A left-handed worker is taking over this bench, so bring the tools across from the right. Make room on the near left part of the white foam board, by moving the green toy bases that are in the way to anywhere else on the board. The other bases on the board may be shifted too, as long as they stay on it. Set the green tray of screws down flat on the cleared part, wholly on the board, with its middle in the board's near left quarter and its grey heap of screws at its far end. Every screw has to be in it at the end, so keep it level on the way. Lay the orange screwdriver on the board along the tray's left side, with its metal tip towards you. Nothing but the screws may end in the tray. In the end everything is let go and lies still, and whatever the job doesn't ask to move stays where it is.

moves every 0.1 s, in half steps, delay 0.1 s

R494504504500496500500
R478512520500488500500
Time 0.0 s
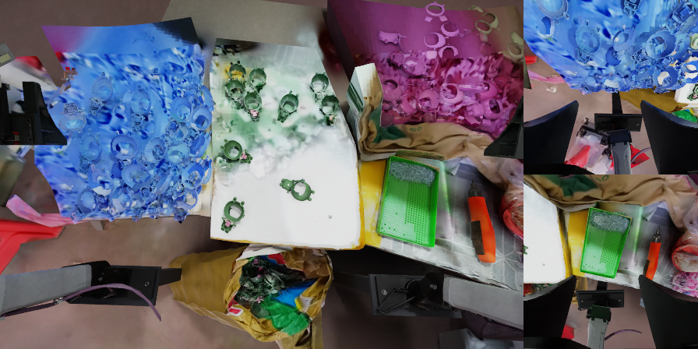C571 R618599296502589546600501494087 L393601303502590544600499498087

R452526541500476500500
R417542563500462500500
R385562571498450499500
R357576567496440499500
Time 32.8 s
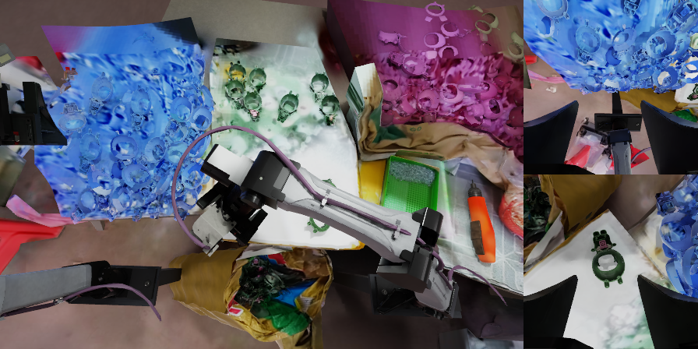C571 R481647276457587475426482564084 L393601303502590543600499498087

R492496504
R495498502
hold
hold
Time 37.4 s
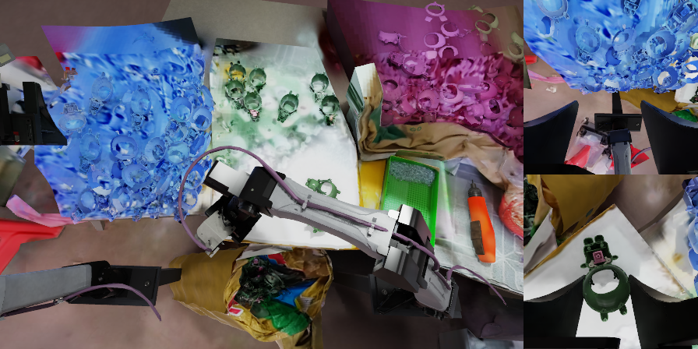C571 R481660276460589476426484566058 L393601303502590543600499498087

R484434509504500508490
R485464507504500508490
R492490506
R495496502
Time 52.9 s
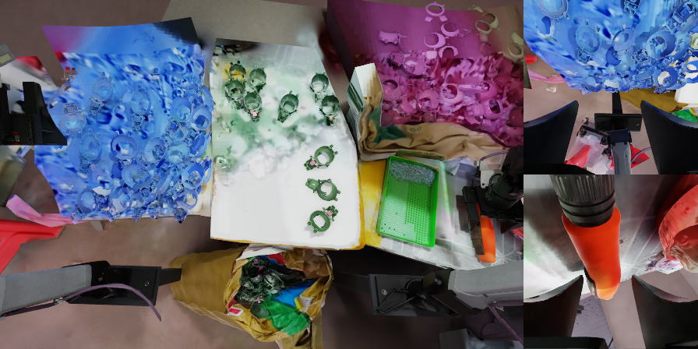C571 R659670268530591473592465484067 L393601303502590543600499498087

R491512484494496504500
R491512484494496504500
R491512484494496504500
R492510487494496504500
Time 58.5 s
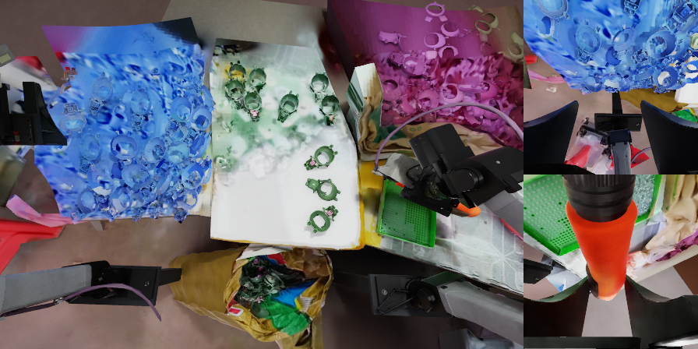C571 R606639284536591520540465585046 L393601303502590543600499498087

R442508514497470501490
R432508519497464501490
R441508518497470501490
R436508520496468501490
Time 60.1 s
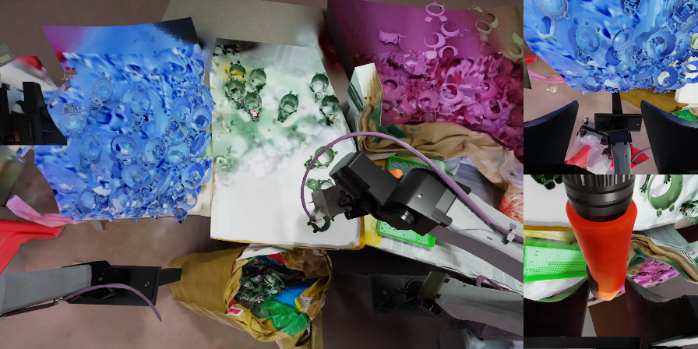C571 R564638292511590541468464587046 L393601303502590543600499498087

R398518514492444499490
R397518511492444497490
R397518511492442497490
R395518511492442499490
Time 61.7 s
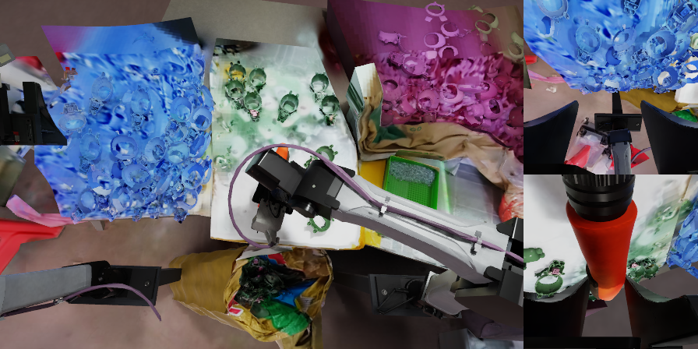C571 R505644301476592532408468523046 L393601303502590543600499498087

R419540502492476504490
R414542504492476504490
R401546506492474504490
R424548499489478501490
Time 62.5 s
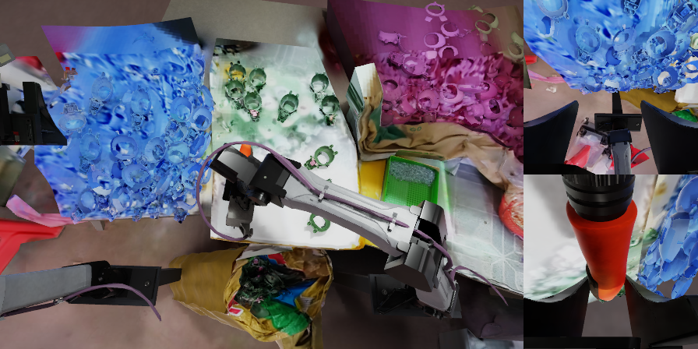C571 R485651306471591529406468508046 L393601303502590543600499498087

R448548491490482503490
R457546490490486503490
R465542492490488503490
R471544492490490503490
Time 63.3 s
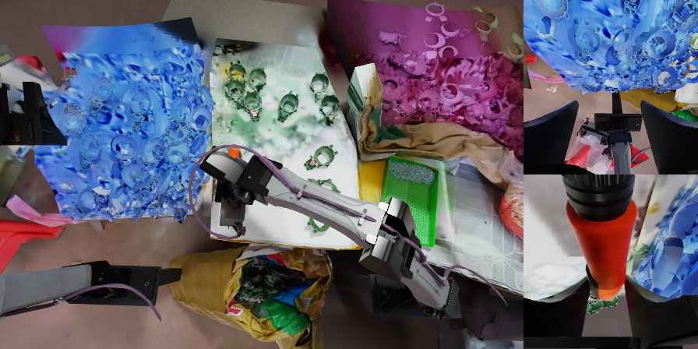C571 R478659307471592526405469501046 L393601303502590543600499498087

R474538489490494505490
R479534488490494503490
R479530488490494503490
R480530489492494506490
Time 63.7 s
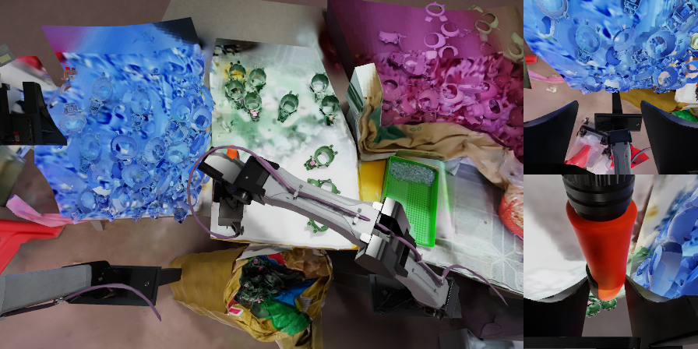C571 R476660307470592526405469501046 L393601303502590543600499498087

R485530489490494503490
R487532489490494503490
R492532487489496501490
R494526492494498500490
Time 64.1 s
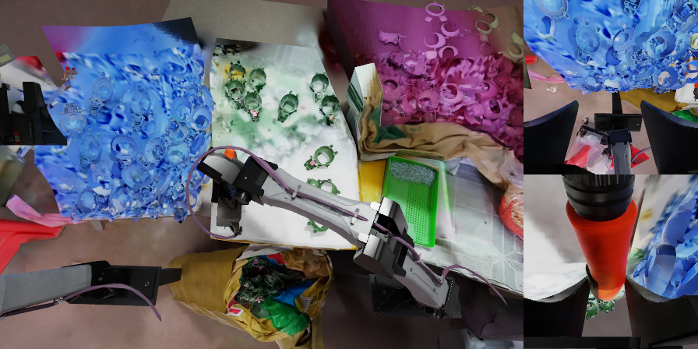C571 R475661306468592524406467500046 L393601303502590543600499498087

R497512497
R498504499
R501504498
R503504499
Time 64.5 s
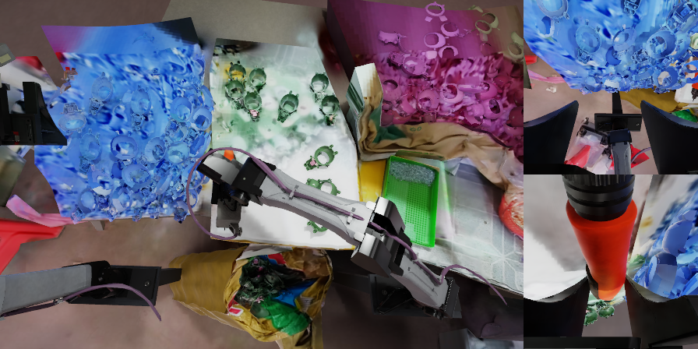C571 R474663306467592522406467500046 L393601303502590543600499498087

R503504499
R503504499
R503504499
R503504499
R503504499
R503504499
R503504499
R503504499499500497523
R503504499499500497523
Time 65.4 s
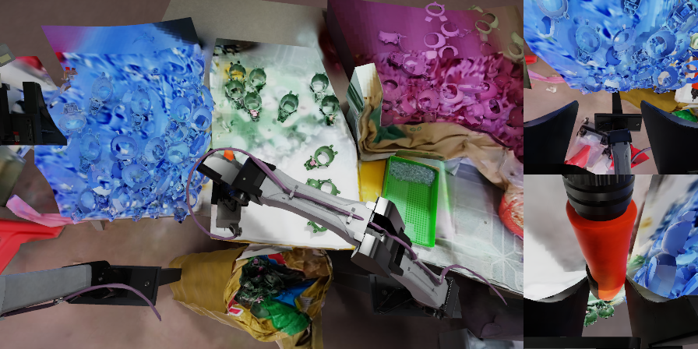C571 R474663306467592522406467499047 L393601303502590543600499498087

R502502501500500500519
hold
R504504501
R504504499
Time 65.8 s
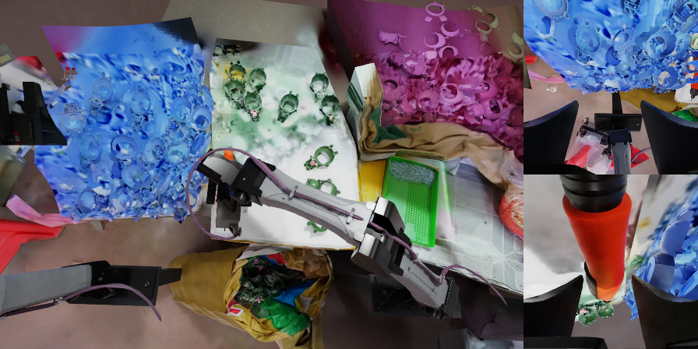C571 R473663306467592522406466499067 L393601303502590543600499498087

R504504499
R515480494
R523454489
R530420485500502500500
R529382482502506505500
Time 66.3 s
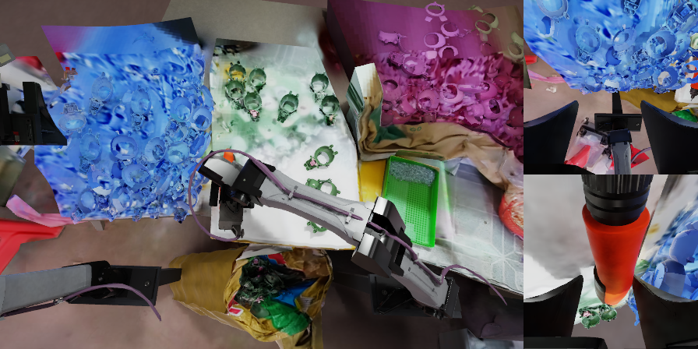C571 R476664304471593520405470500067 L393601303502590543600499498087

R537372483503520510500
R546380484502534511500
R565412484498546512500
R581442485492554510500
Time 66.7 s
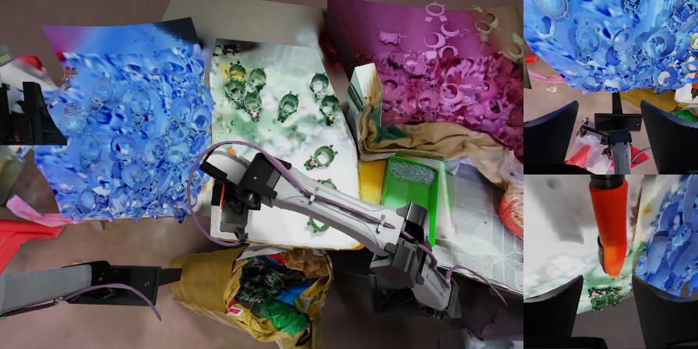C571 R482650301471593522405469508067 L393601303502590543600499498087

R591464487489558509496
R592470491488560511500
R564470499494546511500
R565468501494546511500
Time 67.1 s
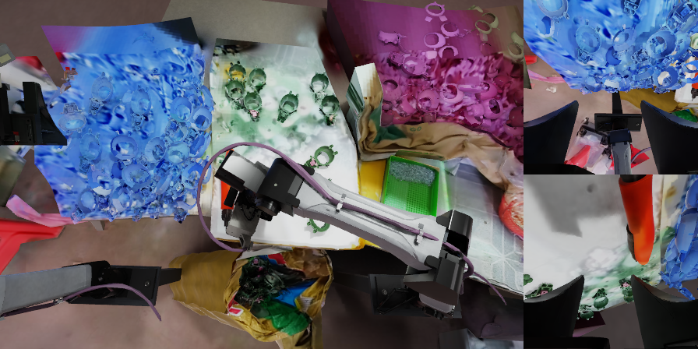C571 R497647296477595522411470535065 L393601303502590543600499498087

R577470503492550512500
R566472506494542511500
R566468504494544511495
R575472498492548510495
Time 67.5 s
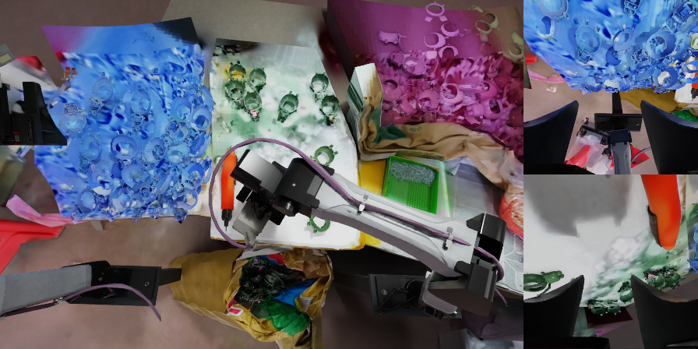C571 R505646295480595522419471550064 L393601303502590543600499498087

R561476500495540509500
R570474500494544511500
R580478495492548510500
R564478499493540508500
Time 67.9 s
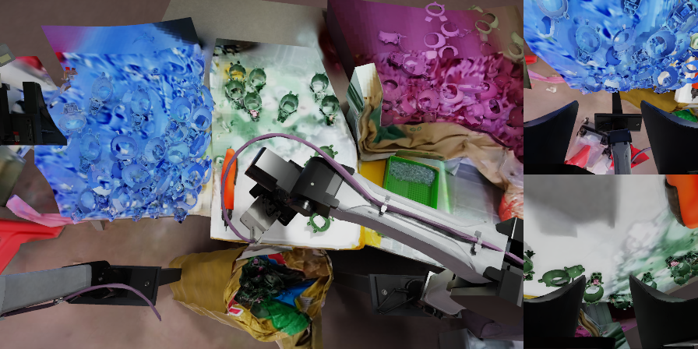C571 R515645293482596521430472566060 L393601303502590543600499498087

R566476497492544510495
R577480492490546509495
R566484493491538508500
R568480494490542509500
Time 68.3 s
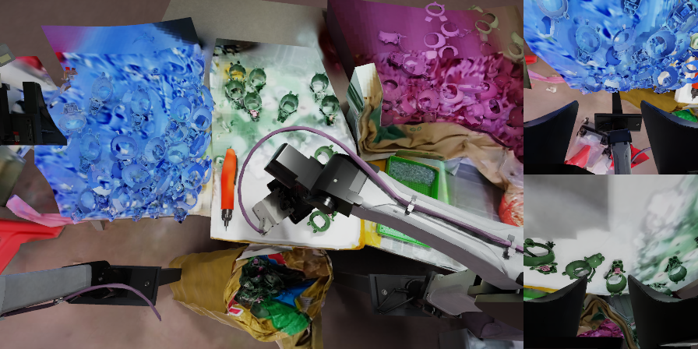C571 R528644293486597521447475581056 L393601303502590543600499498087

R573484489490546509500
R561488489490538509500
R565486490490542511500
R572488488488546511500
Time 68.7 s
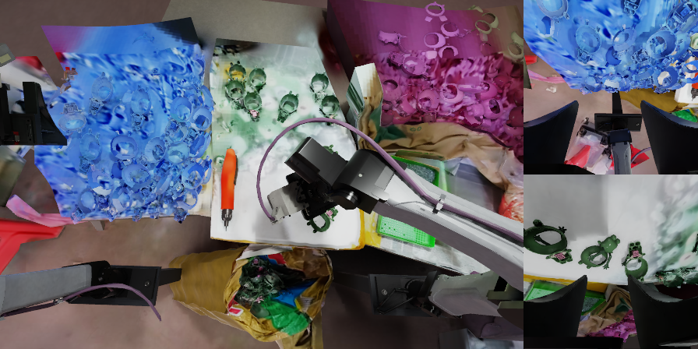C571 R536643292488597520462477589056 L393601303502590543600499498087

R559490488489538509500
R561488489488540511494
R568492485487542513494
R556492490490536509500
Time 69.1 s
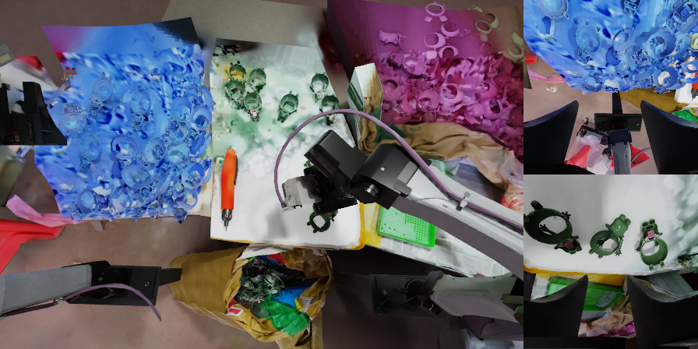C571 R547643291489598518481481596052 L393601303502590543600499498087

R559492488494538513500
R563496488495544515500
R579496491498552518495
R577492497502556520495
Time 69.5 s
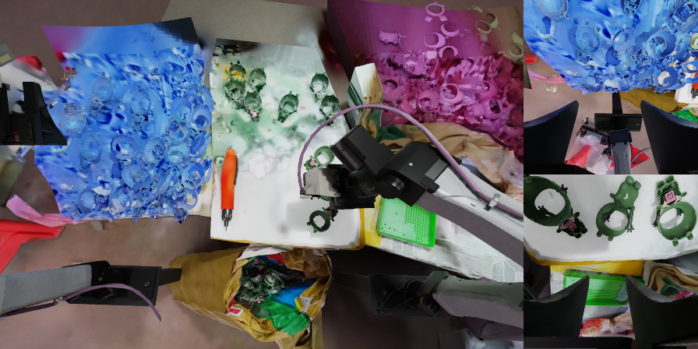C571 R559644290490598516501484599050 L393601303502590543600499498087

R576494494504556520495
R576498494504556520500
R578502495504554520500
R577502499504554520500
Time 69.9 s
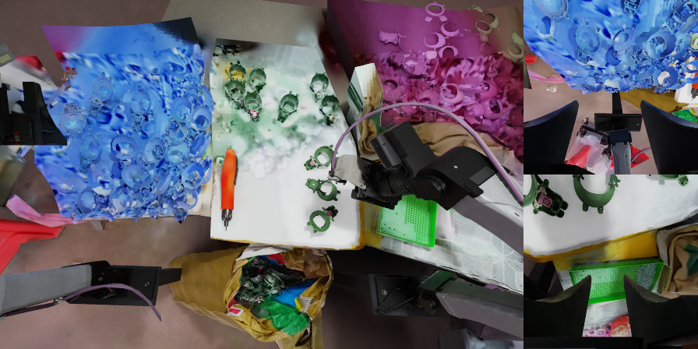C571 R573644289489597522531483594045 L393601303502590543600499498087

R575504498504554518500
R574504500504554518500
R574504500504552520494
R574504500504552520494
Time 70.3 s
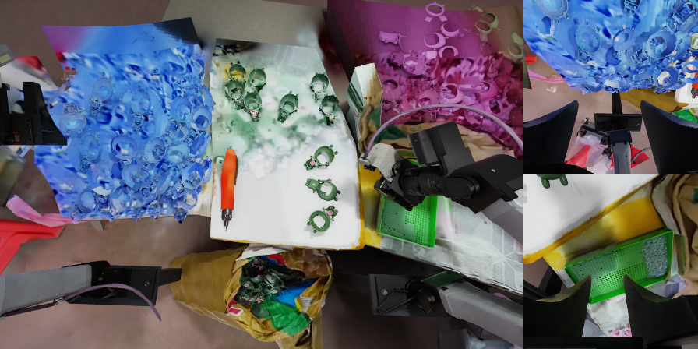C571 R587646290489596527558483580044 L393601303502590543600499498087

R574504500504552520495
R571504501506550521500
R571506503506550519500
R571506503506550519500
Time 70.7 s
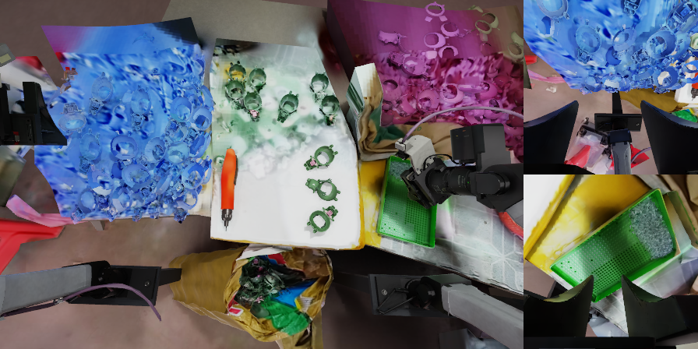C571 R602648290491594532579487559038 L393601303502590543600499498087

R571504503506550519495
R571504503506550519495
R542504502505534516500
R535508502503530516500
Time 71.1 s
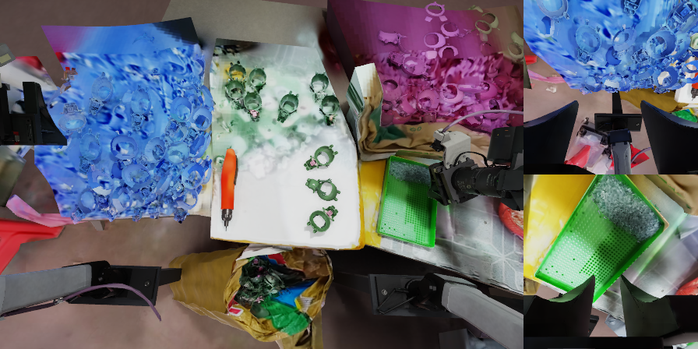C571 R615648290495593537593491535034 L393601303501590543600499498087

R535510502503530516500
R542512502501532515500
R527508501502522513500
R520506503502518511500
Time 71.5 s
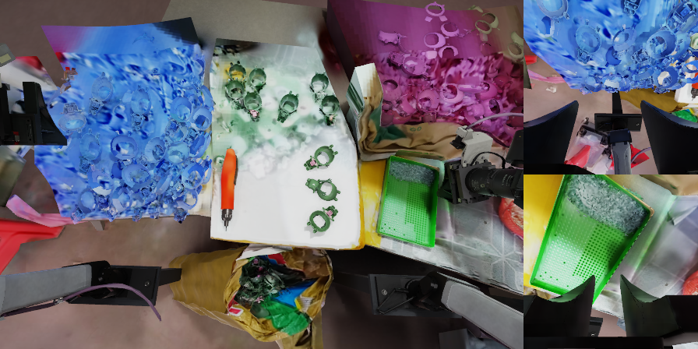C571 R622649290497592539598495520034 L393601303501590543600499498087

R519504506503518510500
R520504505503518510500
R520504505503516510500
R517500506503516510500
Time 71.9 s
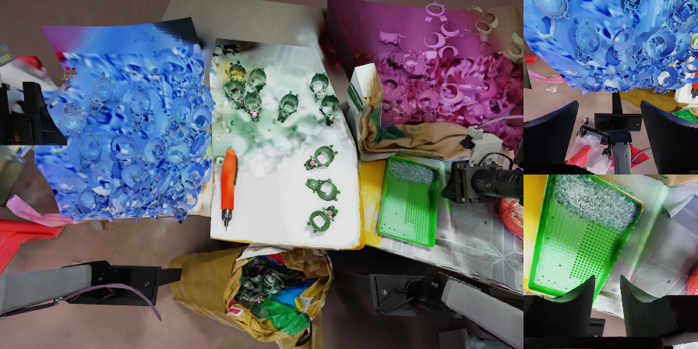C571 R625650290498592539599497512034 L393601303501590543600499498087

R516500508503514510500
R516498510504514508500
R517496512506514506500
R511492512506510506500
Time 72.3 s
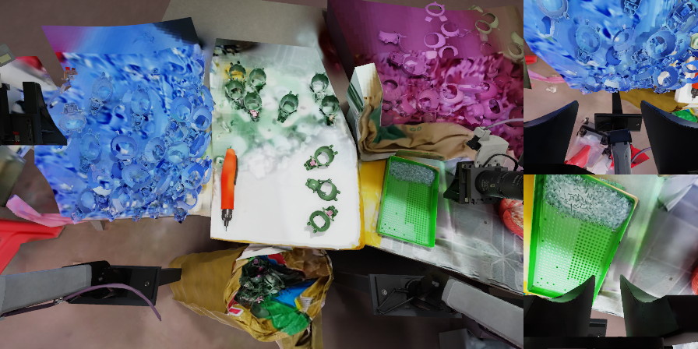C571 R628652290498592539600499506034 L393601303501590543600499498087

R507492511504506506500
R503492510505504504500
R503492510505504504500
R503490510505504504500
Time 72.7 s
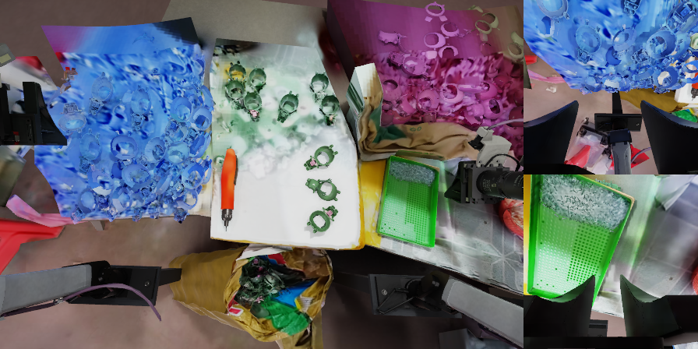C571 R629652290498592539600500504034 L393601303501590543600499498087

R503490510505504504500
R503490510506504502500
R503492510
R503492510
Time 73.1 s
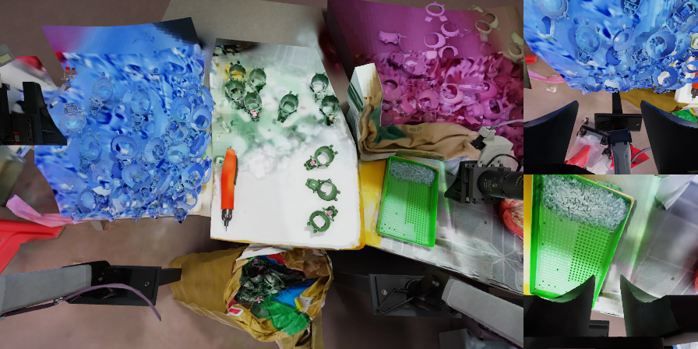C571 R629652290497592540600502503034 L393601303501590543600499498087

R504492506
R504494506
R503496503
hold
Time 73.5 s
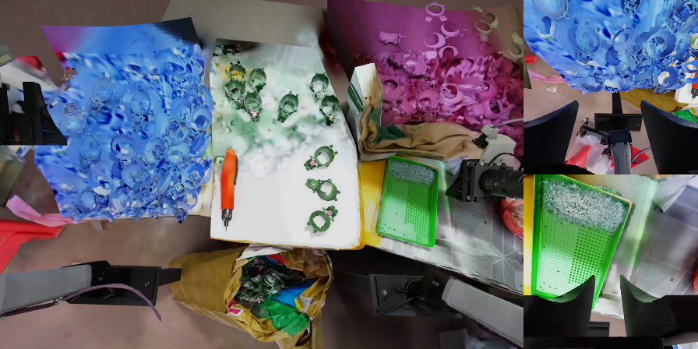C571 R629651291498591541600502502034 L393601303501590543600499498087

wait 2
R504516501500512500495
R508532503503526499495
R506552494499540502500
R501576473492546504500
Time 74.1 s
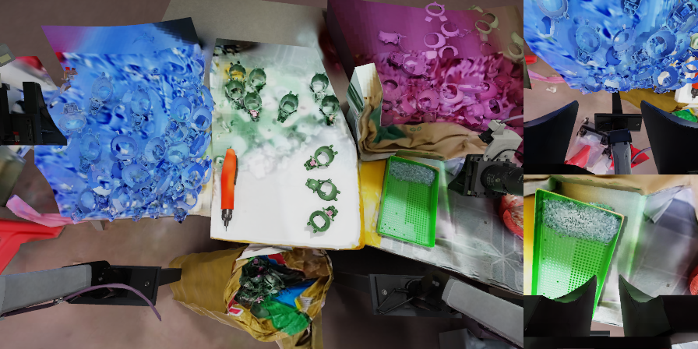C571 R631651295501588548600501496030 L393601303501590543600499498087

R498578468490542505500
R498572468488536504500
R497566472489528502500
R493552470487518502500
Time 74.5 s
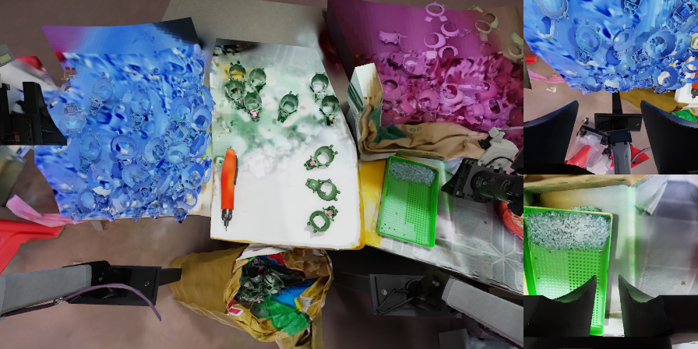C571 R632658295509587549597503477030 L393601303501590543600499498087

R489548469487510502500
R490546473487504500500
R490550473487502500500
R489550471487502500500
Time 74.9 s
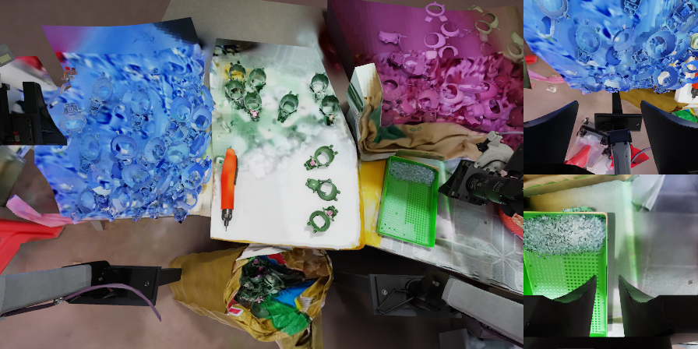C571 R633662295511587548596503471030 L393601303501590543600499498087

R489548471487502500500
R489546471487500500500
R488542473487500500500
R489536471487500500500
